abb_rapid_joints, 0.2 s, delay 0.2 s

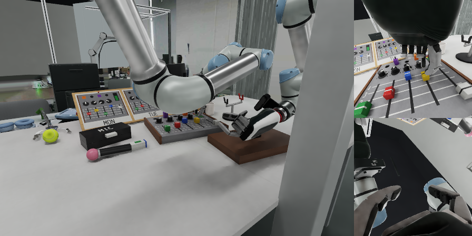R joints -14 -86 129 -191 -78 75, 137 -16 158, 76 57 30, -43 80 -42, 46, tips 29 101 208, 30 160 208, 11 102 144, -14 105 142, -31 108 141. L joints -7 -165 -76 74 42 95, 414 -119 90, 0 0 -100, 98 -19 0, 19, tips -29 100 210, -31 135 210, -14 98 148, 10 103 143, 26 109 141. Camera -361 557 398, 78 -54 -31, -57 -82 0
T_ROB_R: MoveAbsJ [-14.3,-85.7,128.5,-191.5,-78.3,74.6], vmax, fine, tool0;
T_ROB_R: g_MoveTo 46.4;
T_ROB_R: Set_thumb [28.8,100.6,207.6];
T_ROB_R: Set_index [30.4,160.1,208.0];
T_ROB_R: Set_middle [10.9,102.4,144.3];
T_ROB_R: Set_ring [-14.0,104.6,142.2];
T_ROB_R: Set_little [-31.4,107.8,141.3];
T_ROB_L: MoveAbsJ [-6.8,-165.4,-76.2,74.0,41.7,94.6], vmax, fine, tool0;
T_ROB_L: g_MoveTo 19.3;
T_ROB_L: Set_thumb [-28.8,99.7,210.2];
T_ROB_L: Set_index [-30.6,134.7,209.5];
T_ROB_L: Set_middle [-14.4,97.7,148.0];
T_ROB_L: Set_ring [9.8,103.3,143.4];
T_ROB_L: Set_little [26.5,108.5,140.6];

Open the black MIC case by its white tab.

T_ROB_R: g_MoveTo 53.4;
T_ROB_R: Set_thumb [28.4,101.4,207.3];
T_ROB_R: Set_index [30.4,159.5,208.0];
T_ROB_R: Set_middle [10.9,102.3,144.2];
T_ROB_L: MoveAbsJ [-7.1,-161.8,-82.1,74.3,43.4,99.6], vmax, fine, tool0;
T_ROB_L: g_MoveTo 17.3;
T_ROB_L: Set_little [26.4,108.5,140.5];
